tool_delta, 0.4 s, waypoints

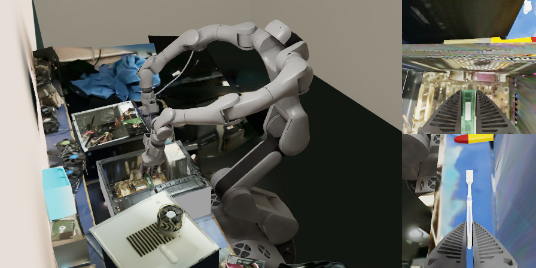R -268 1324 1948, 8 97 -21, -93 0 -38, 11. L -256 1287 1534, -27 94 20, 88 15 46, 29. Camera 1343, 0 56 83, 100 0 0

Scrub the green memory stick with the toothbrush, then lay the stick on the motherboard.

R503500501500501500493 L499502501500500500494
